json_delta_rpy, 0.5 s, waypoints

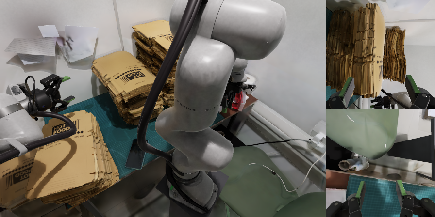R -2 -696 139, -22 24 -95, 7 97 23, 60. L 539 -225 318, 15 -97 -20, 4 -20 98, 91. Camera -122 4 795, 42 -55 -72, -79 -61 0

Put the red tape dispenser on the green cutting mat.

{"right": {"position": {"x": 6.2, "y": -129.8, "z": 10.6}, "rotation": {"roll": -11.7, "pitch": 12.5, "yaw": 37.0}}, "left": {"position": {"x": 0.1, "y": 0.2, "z": -0.1}, "rotation": {"roll": 0.1, "pitch": 0.0, "yaw": 0.1}}}
